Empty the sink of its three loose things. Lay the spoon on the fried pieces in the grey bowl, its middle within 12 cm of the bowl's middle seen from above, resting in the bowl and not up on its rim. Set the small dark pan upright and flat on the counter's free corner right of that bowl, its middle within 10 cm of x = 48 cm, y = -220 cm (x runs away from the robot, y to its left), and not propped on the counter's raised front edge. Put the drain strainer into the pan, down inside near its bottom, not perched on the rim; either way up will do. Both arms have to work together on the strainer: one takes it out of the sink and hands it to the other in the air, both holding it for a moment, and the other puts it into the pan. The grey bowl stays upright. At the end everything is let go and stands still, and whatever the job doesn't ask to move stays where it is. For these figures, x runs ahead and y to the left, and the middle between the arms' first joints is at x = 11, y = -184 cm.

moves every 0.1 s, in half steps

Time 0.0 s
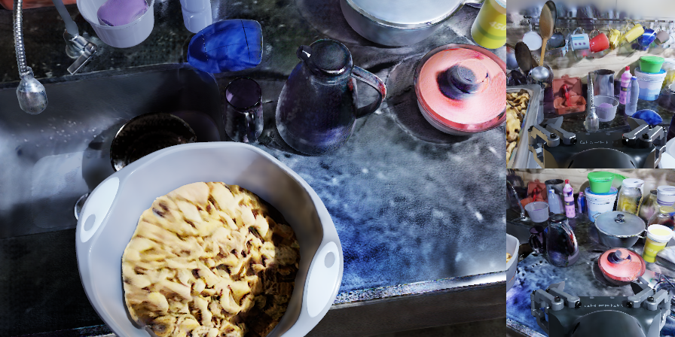C567 R602669318460559571588502548102e615634177 L399669325514525596599499485102e406677168

R489498504501492496500 L507504507497506506500
R480496509502484490500 L514508513496512511500
R472496511502478486495e528458523 L517512519493518517494e419446510
R467494513505476485495e530450527 L521514522491520519494e404432514
R461496514503472482493 L522520524490522523491
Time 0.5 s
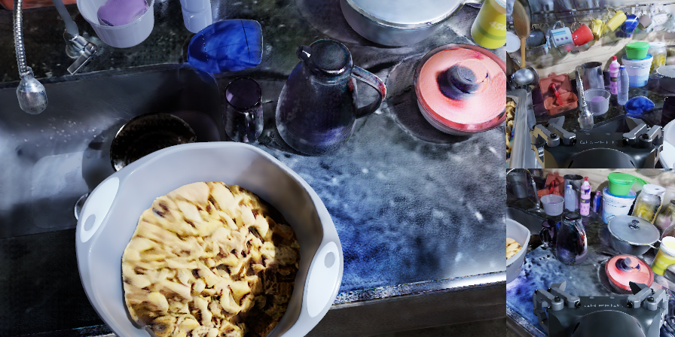C567 R597668320456560566580493560099e620628181 L402671329522532592596510474097e392668171

R459496515503468480500 L526520527490524525494
R454492519504464478495 L526520529490526525491e408424551
R456492519504466478500 L526518529490526525494e409414555
R456492519505468481495 L522524526487526526492
R456492519505468481500 L524522526488526524494
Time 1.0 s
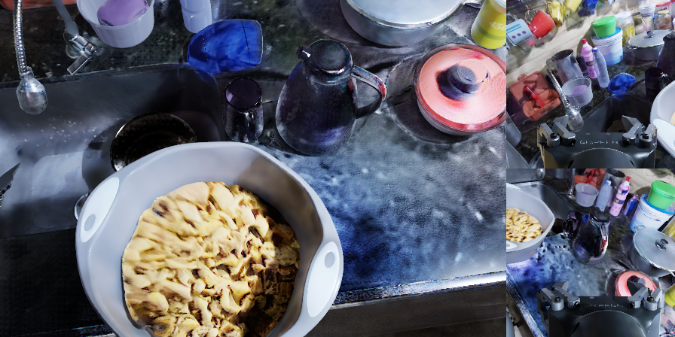C567 R584667324449568553553476581091e629624196 L410676336535548581581528448085e369648187

R456492519505466481494 L524518528490526525492
R454492519505466481500 L524518528490526525494
R456492519504466478494 L523518530489524527492e451402585
R456492519504466478500 L521518530489524527494e460396589
R456490519505468481495 L524518528490526525491
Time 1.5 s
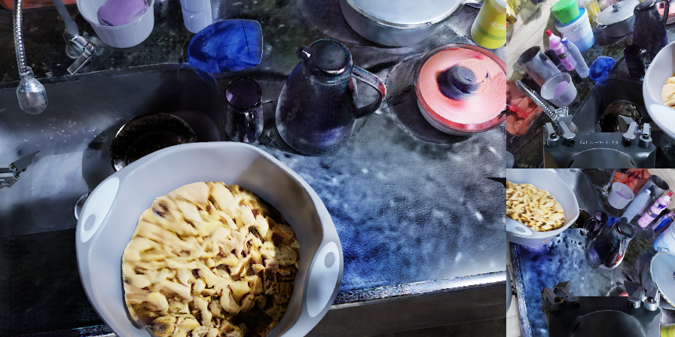C567 R573666328448576540521466592084e636621213 L417680343540563566558539428074e357626208

R456492519505468481500 L522520528490526525494
R456492519505466481494 L520518528489526527492
R454490519505466481500 L520520528487524526494
R456490519505466481494 L522520528490524525492
R454490520505466481500 L522520528490526525494
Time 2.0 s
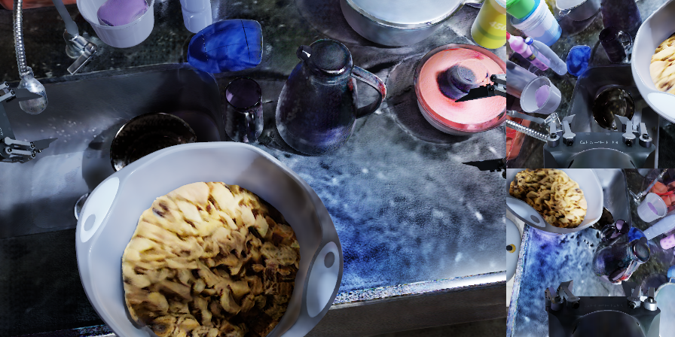C567 R563664332452583528487461591077e638619234 L424685350537578550530541414062e358601234

R456488523505468481495 L522518528490524525492
R454488520505466481500 L521514532490524525494
R456488521505466481495 L521516530490526525492
R456488521507468481500 L519514534491526527494
R454488520507468481494 L521514534491524527492
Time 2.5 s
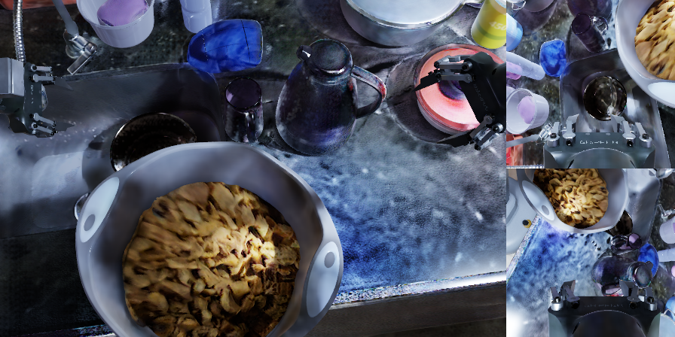C567 R552663337461590519454463581070e636617256 L430689357528590534499536407051e369585257

R454488520505466481500 L523514534492524525494
R456488521505466481494 L519514530492522523492
R460490520505472483500e470460566 L514510527493518519494
R471492513504482489500e479460539 L509506518496512511500
R480494511502484490500 L506504515496508510500
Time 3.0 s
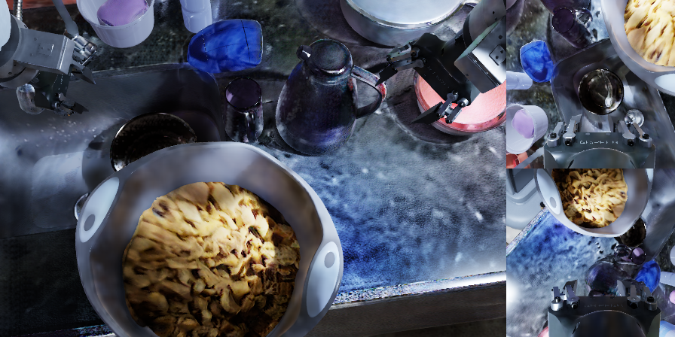C567 R543661341471594514431469565064e630610272 L434692363517595525478528407042e382579272

R482496509502484490500 L506506511496508510500
R482496509501486492500 L508504512497508508500
R486496508501490494500e487466516 L505502507497506506500
R493498505501496496500e493462503 L501500506
R495498503503496496500
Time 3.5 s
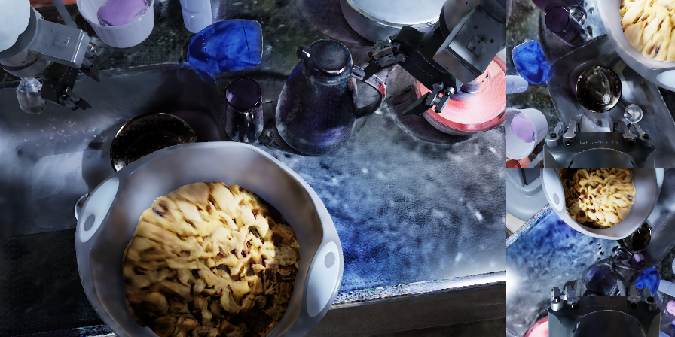C567 R540660342474596513424472558064e626605277 L435692364514597522472525407042e387579277

R493498503503494496500
R491498505501492494500
R491498505501492494500e486464510
R491498507501492494500e487458506
R497498506
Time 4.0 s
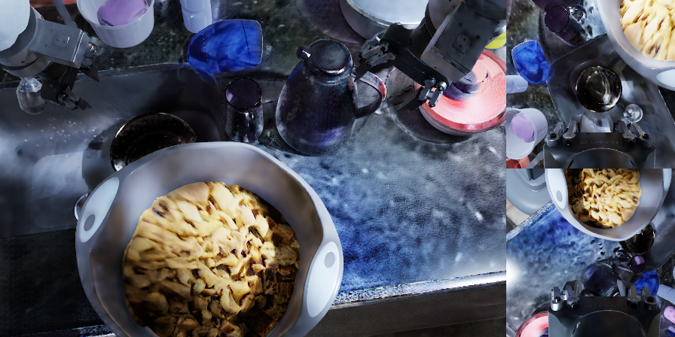C567 R538660343478597512419475553064e624599279 L435693365514597522472525407042e387579277

hold
hold
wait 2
L500524498498504500500
L499548496496508501500
L495566493495510503500
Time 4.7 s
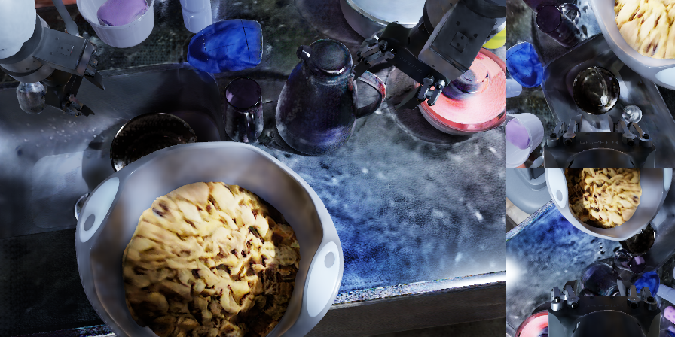C567 R538660343478597512419475552064e623598280 L436699364514597519468523408042e388581279

L495570495495510503500
L496550497496506501500
L496550499496504501500
L497560504498508502500
L496570497495510503500
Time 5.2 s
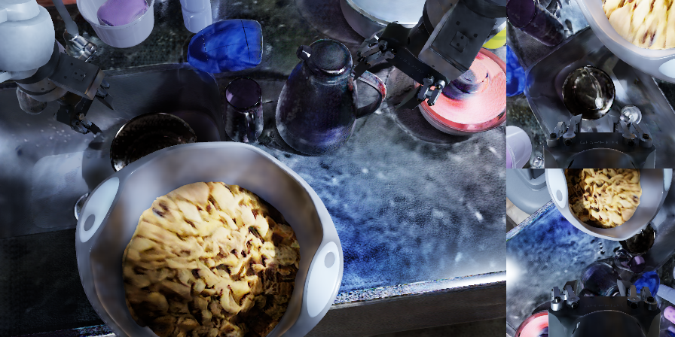C567 R538660343478597512419475552064e623598280 L436712363514598515461519410042e390587285

L494570499495508503500
L495570503495508503500
L494570499495508503500
L492568501496508501500
L489570502496508501500
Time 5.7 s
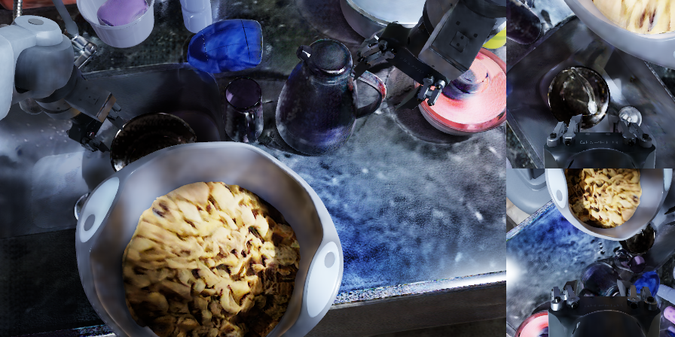C567 R538660343478597512419475552064e623598280 L435730363513599509453514413042e395597292

L487568502495506503500
L488568500497506504500
L488570498498506502500
L487566494
L487558494498502502500
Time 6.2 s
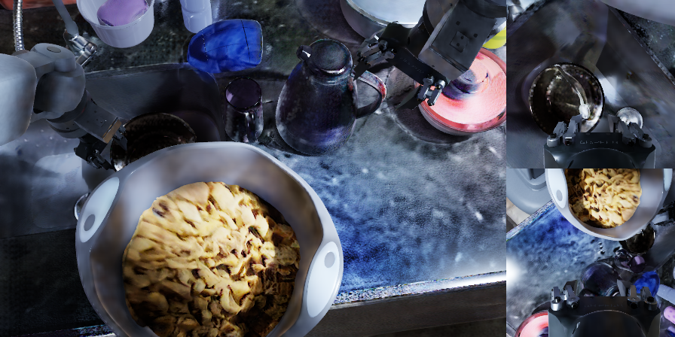C567 R538660343478597512419475552064e623598280 L433749362512599505447510416042e400610297

L491548494
L493540495
L492530497500502502500
L492524497
L497520495
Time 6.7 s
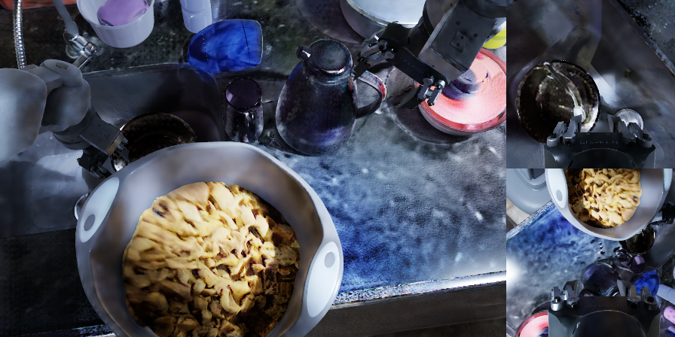C567 R538660343478597512419475552064e623598280 L432757360511599504446509416042e402615299

L495518495
L497516495e513498506
L496514497e515496509
L497512495
L496510497
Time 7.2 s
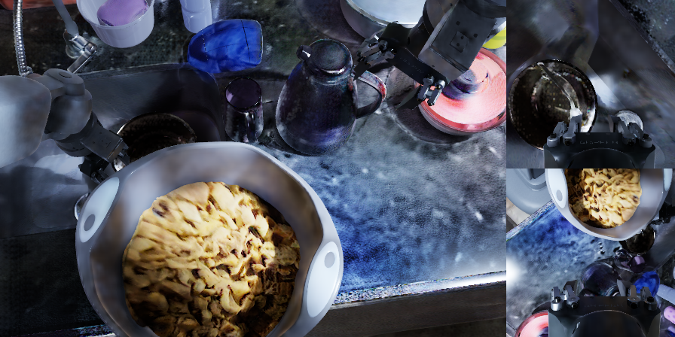C567 R538660343478597512419475552064e623598280 L432761359511599504446509416042e404616300

L498508498
L496504499
hold
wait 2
L502518502
L506534503
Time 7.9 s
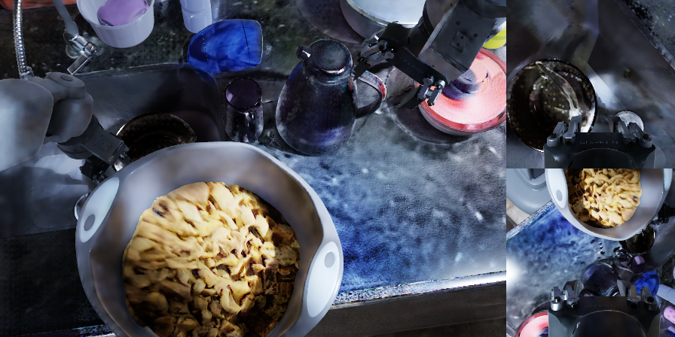C567 R538660343478597512419475552064e623598280 L432764359511599504446509416042e404618300

L508546499
L508542503
L507528505
L505522505e523512508
L505520505e523510508
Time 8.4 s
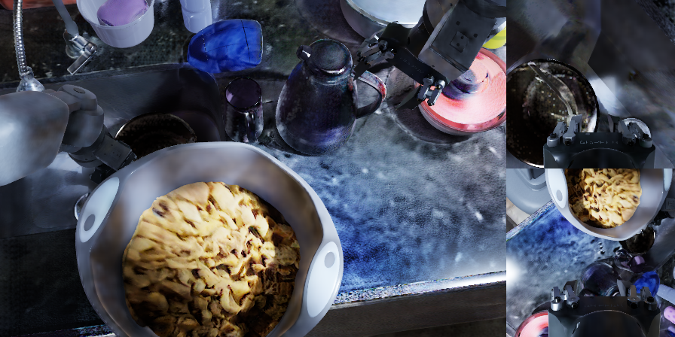C567 R538660343478597512419475552064e623598280 L434772359511599504446510416042e409625302

L502520500
L500516500
L502512500
L504512501
L504514501
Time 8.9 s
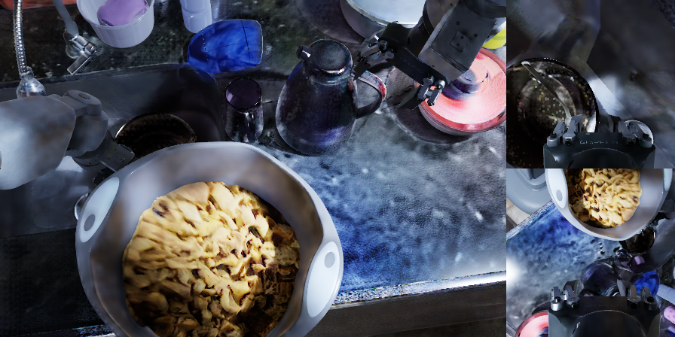C567 R538660343478597512419475552064e623598280 L434777359510599504446509416042e411628302

L504516501
L502508502
L504502503e511498504
Le510494504
hold
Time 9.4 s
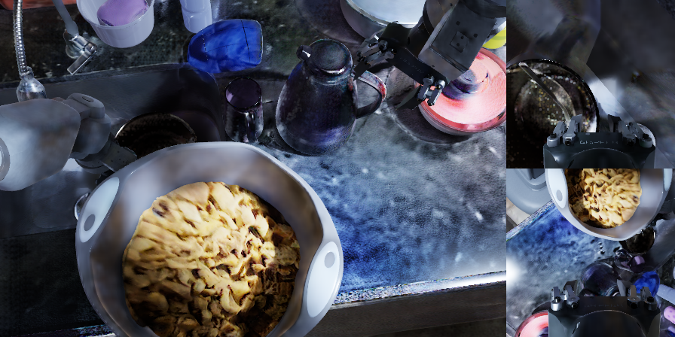C567 R538660343478597512419475552064e623598280 L435779359510599504446509416042e413629303

hold
hold
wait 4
L498500500500500500460
L498500500500500500460
L500500500500500500470
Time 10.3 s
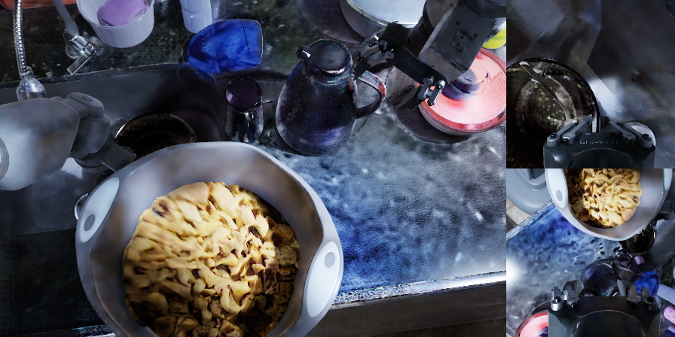C567 R538660343478597512419475552064e623598280 L434778359511599504446509416010e413629303

L500500500500500500490
hold
hold
hold
R493498503500496498495 L498482502
R485498506502492498495 L495464505
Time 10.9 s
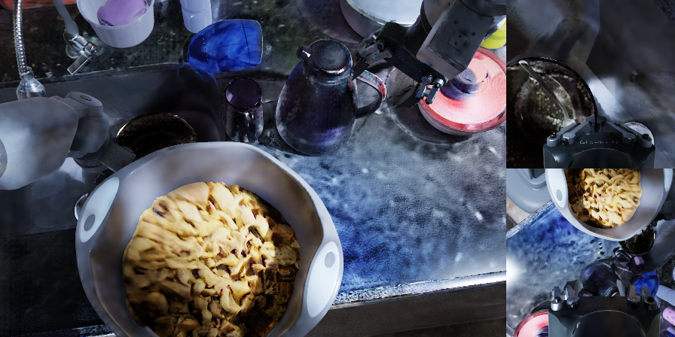C567 R537660344478597512417475551062e622597280 L434776359510599504446509416003e412627303

R480498509503488496493 L490440510
R478498512501486494500e473456518 L490428510
R484498509501492496500e479452506 L493452505
R490496510503492494500 L500454502
R486496512501488494500 L500440498
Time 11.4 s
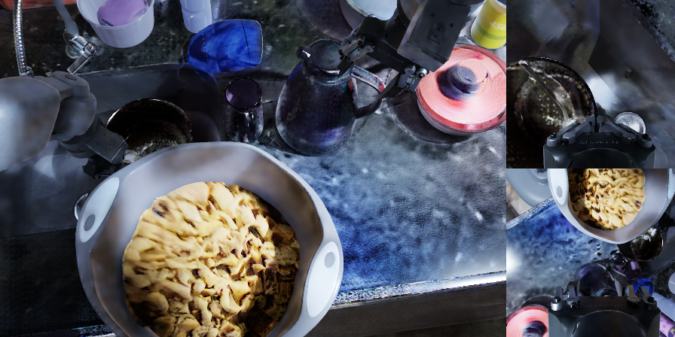C567 R533659346480597511413477543056e618590283 L432765360511599503446509416003e409618302

R480498511501488494500 L499430508
R482498511501490496495e472456509 L505428509
R482498511501488494495e469450505 L510430500
R485496514503488492500 L514424502
R488498508503494496500 L510452504
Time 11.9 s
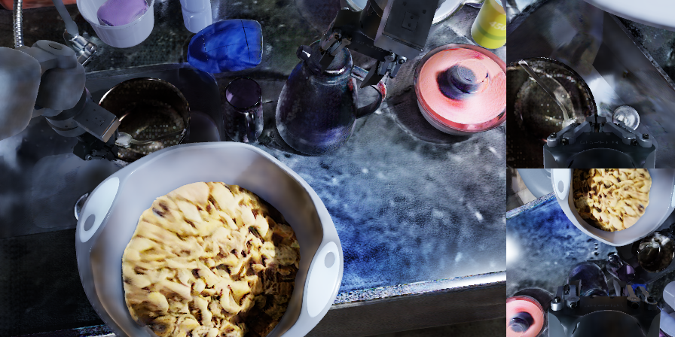C567 R527658348483598511407481532052e611582287 L432746361510599504446509416003e405603299

R490500509500494498500e479470503 L514454502
R486498510501490496500e471462503 L518442501
R484496511503488492500 L523424510
R488498508503492496500 L517450509
R488498508501492496494 L516454503500502498497
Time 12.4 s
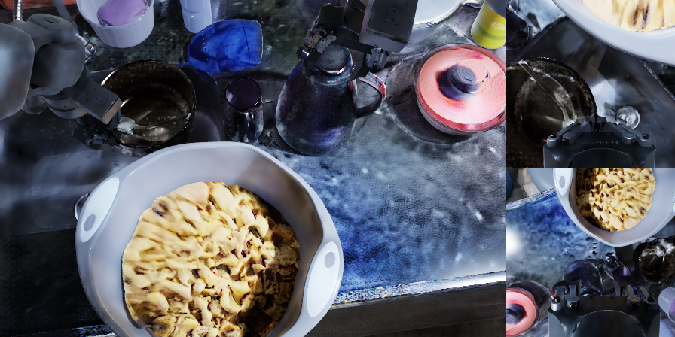C567 R524658350486598511404483524052e605576289 L436733362511599504446509416003e405595297

R484498511501490496494e469468505 L516442501500504500497
R480498511501488496495e462464506 L523422510
R492498509503494496500 L519448509
R488498508503494496500 L515452505500504498497
R484498509501490494500 L515440505
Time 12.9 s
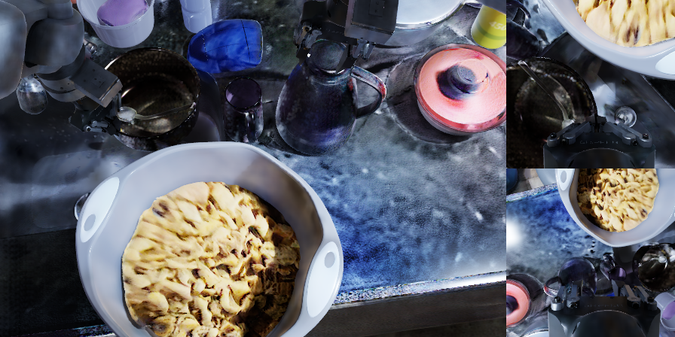C567 R520657352487599511402486517046e599571291 L439721361510599503444508418003e405587294

R480498513501490494500 L522422514502504498497
R486500508500494498500e475482504 L516450511
R485502507500494498500e475482502 L513452506502504500497
R482502511501494496500 L512440502500506500497
R474502512502494498500 L516420511502506498497e491472480
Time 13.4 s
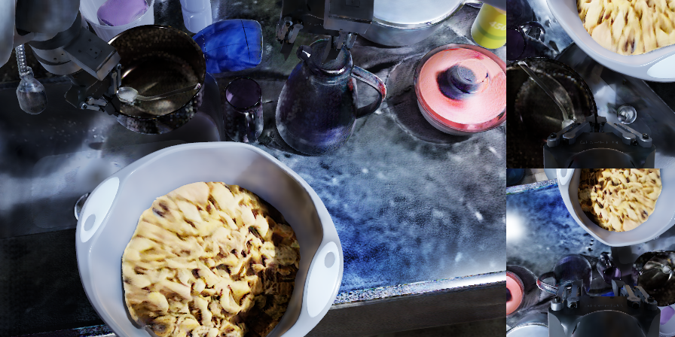C567 R515657355490599510401489509046e592568293 L442706362511599502441508420003e405579291

R485502506 L512450510e490486488
R483502505 L509452506502504500497
R474504510500498498500 L511438496502506500497
R468506509 L520422499502506498497
R464506508 L527430486502506498497
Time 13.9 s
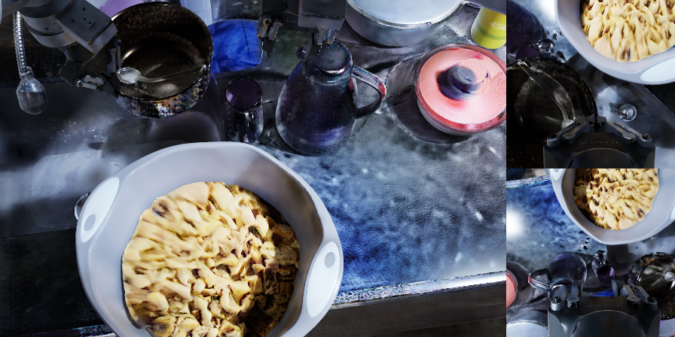C567 R510658357491599511401490507046e587567296 L445691362511599503438509422003e404573286

R462508510 L529440474502506500497
R466508508 L531450473500506500497
R470506507 L531462471
R474506508 L531472471500504500497
R477506506 L531476471
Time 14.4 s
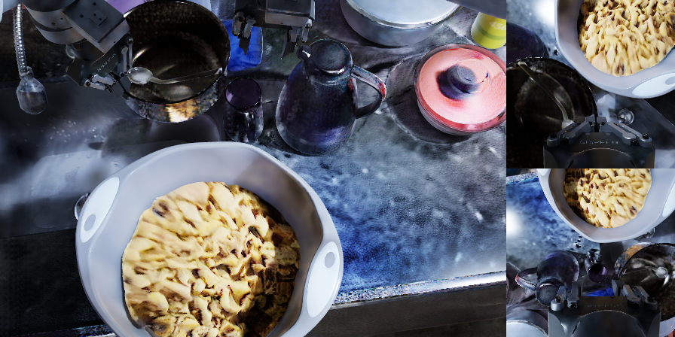C567 R502659359491599511401490507046e580568300 L452679355511599502434509425003e404566281

R483504503 L522484479502504498497e492492488
R485502504 L517490483e491496490
R487502502 L517494487
R487502502 L518494489
R490502500 L516494491
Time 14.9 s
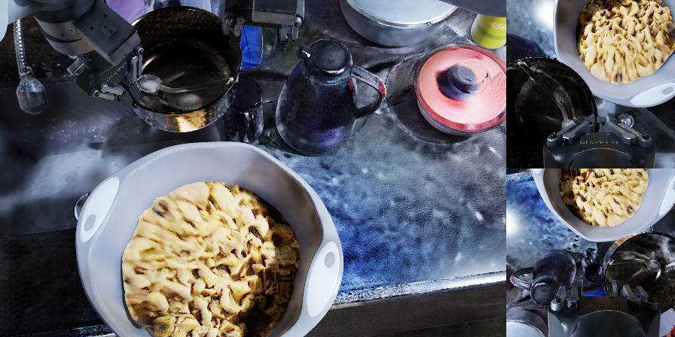C567 R499660360491599511401490507046e577568301 L456678350511599502433509426003e404564279

R492502501 L514494492
R494502501 L511494494500502500497
R492502501 L511494496
R492502501 L511494496
R492502499 L511494494
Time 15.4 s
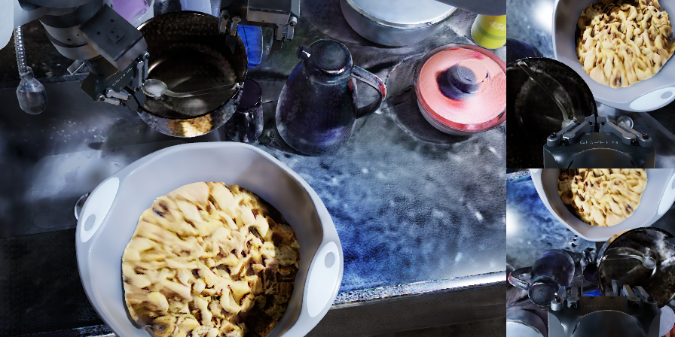C567 R498660360491599511401490507046e576568302 L458678348511599502433509427003e404564279

R494502499 L509494497
R496502499 L506494501
L504494503
L504496503
L504496503
L502496502
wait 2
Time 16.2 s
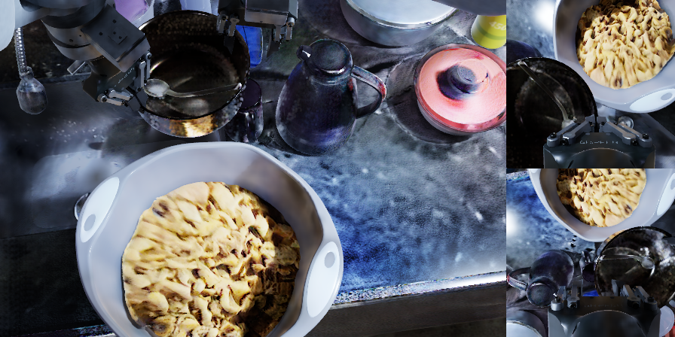C567 R497660360491599511401490507046e576569302 L458677348511599502433509427003e404563278

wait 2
R498516500500498500494
R496534501500498500494
R498546500498500500495
R500544500
R500534500
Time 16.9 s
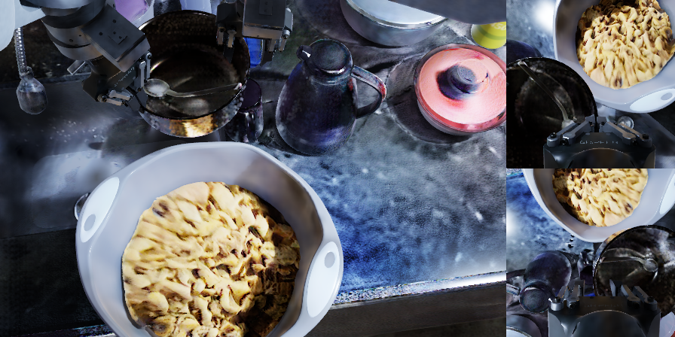C567 R496668361490599511401489507040e575571305 L458677348511599502433509427003e404563278

R500528498
R500524498
R502524498
R502520500e504518511
R502516498e505518509
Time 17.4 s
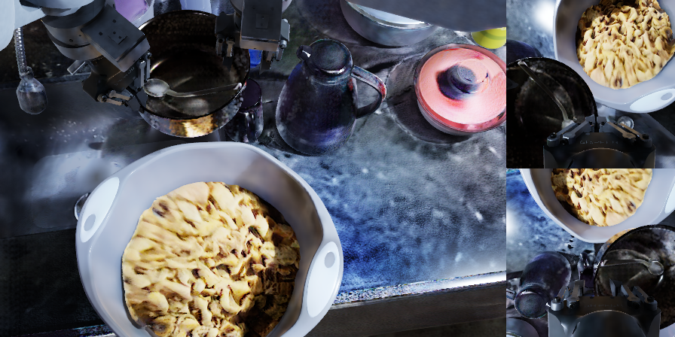C567 R495673361490599510401489507040e574574306 L458677348511599502433509427003e404563278

R500512498
R502510500
R502512500
R502512500
R502508500
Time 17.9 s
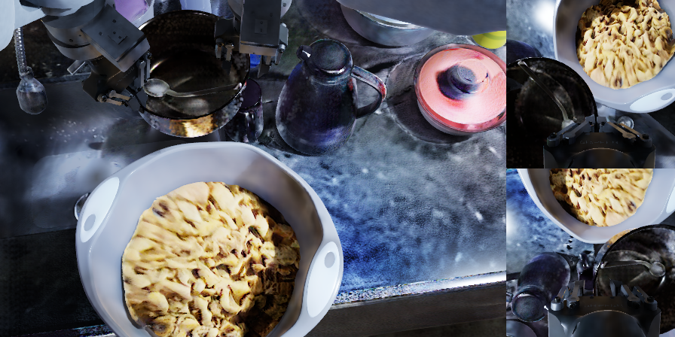C567 R495675361490599510401489507040e575576307 L458677348511599502433509427003e404563278

R502506498500500498460
R502504498500500498460
R502504498500498498472
R502502498500498500491
hold
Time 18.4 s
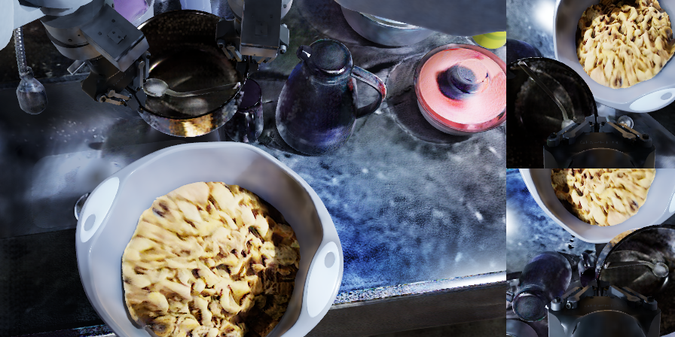C567 R496676362491599511401490507005e575576307 L458677348511599502433509426003e404563278

hold
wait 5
L502500500500500500533
L502500500500500500533
L498502500500500500526
R499498504 L492506497500500502509
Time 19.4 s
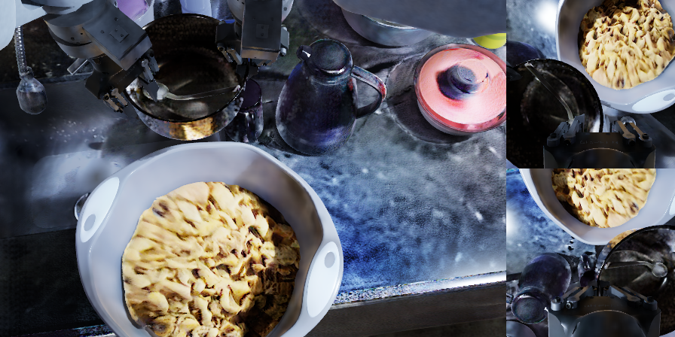C567 R496676361491599510401490506005e575576307 L459676349512599503432510427034e404563278

R499498504 L492506497
R499498504 L496504497
hold
hold
L496476499
